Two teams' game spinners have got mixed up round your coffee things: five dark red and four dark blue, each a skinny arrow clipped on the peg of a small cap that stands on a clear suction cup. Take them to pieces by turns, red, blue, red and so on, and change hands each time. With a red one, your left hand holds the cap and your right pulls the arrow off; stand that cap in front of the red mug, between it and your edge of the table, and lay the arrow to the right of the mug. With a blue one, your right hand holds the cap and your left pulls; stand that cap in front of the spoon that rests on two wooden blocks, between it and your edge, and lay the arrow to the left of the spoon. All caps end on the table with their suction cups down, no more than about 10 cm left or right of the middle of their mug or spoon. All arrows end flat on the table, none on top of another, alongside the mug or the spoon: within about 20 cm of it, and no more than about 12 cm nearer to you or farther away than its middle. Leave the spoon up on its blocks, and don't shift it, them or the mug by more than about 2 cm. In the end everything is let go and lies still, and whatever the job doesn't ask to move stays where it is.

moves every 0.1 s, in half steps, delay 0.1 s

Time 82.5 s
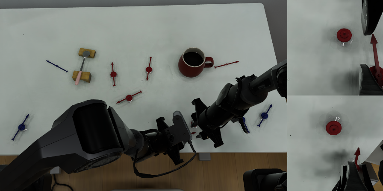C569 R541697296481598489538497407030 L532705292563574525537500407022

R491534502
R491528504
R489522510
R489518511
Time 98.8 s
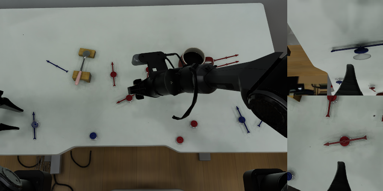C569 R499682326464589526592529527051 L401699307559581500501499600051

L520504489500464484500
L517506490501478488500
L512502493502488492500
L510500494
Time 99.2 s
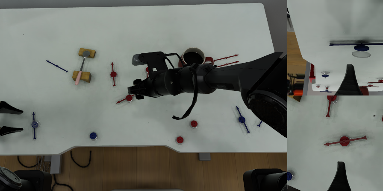C569 R499682326464589526592529527051 L402700306564576512482500598051

L510498492
L510498492
L510498492
L508498494
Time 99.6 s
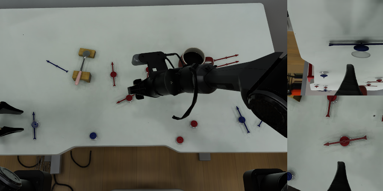C569 R499682326464589526592529527051 L402700306564576513481499598051

L507498496
L505498497
hold
hold
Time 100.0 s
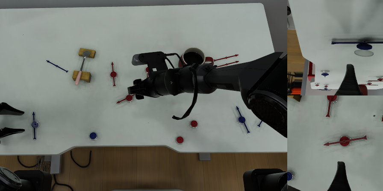C569 R499682326464589526592529527051 L403700305564575513481500598051

hold
L518520503498502499492
L534540505498504499492
L540548506
L535546507
L525534507
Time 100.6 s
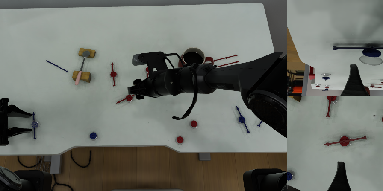C569 R499682326464589526592529527051 L409706306566574511482501598044

L517526507
L509516504
L504510501
L502506501
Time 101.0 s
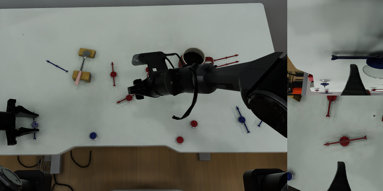C569 R499682326464589526592529527051 L411709306565575511482501598044

hold
hold
hold
L500502500500502500474
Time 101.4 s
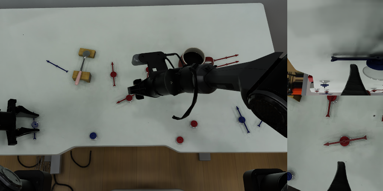C569 R499682326464589526592529527051 L411709306565575511482501598044

L500502500500502500474
L500500500500502500487
L499500502500502500493
L498486501500502506493
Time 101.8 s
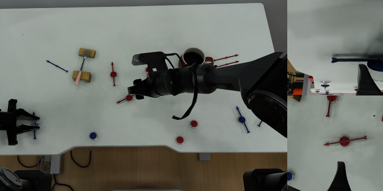C569 R499682326464589526592529527051 L411710306565575511483501599025

L496470501503504513493
L499468502502510525490
L501472504499516537490
L507484506499522543490
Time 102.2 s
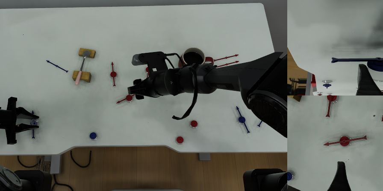C569 R499682326464589526592529527051 L412706306559580509487499599025

L511490507499524543490
L516494510501526542490
L517496513503526542490
L519496513505526543490
